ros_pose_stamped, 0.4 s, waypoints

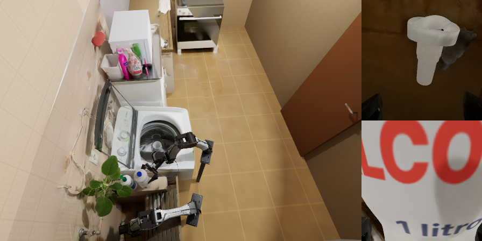R 398 142 612, 41 91 -2, 91 -41 -1, 94. L 409 459 269, 10 6 -99, 44 -90 -1, 74. Camera 59 395 1939, 14 -50 -85, -96 -27 0
right_pose: {position: {x: 0.3984, y: 0.1422, z: 0.6125}, orientation: {x: -0.603, y: -0.385, z: -0.583, w: 0.385}}
right_gripper: {position: 0.0941}
left_pose: {position: {x: 0.4089, y: 0.4592, z: 0.2689}, orientation: {x: -0.972, y: -0.227, z: -0.057, w: 0.016}}
left_gripper: {position: 0.0744}

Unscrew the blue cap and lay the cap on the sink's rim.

right_pose: {position: {x: 0.4077, y: 0.1484, z: 0.6118}, orientation: {x: -0.602, y: -0.381, z: -0.589, w: 0.381}}
right_gripper: {position: 0.0884}
left_pose: {position: {x: 0.4158, y: 0.4561, z: 0.3406}, orientation: {x: -0.975, y: -0.195, z: -0.106, w: 0.027}}
left_gripper: {position: 0.0649}
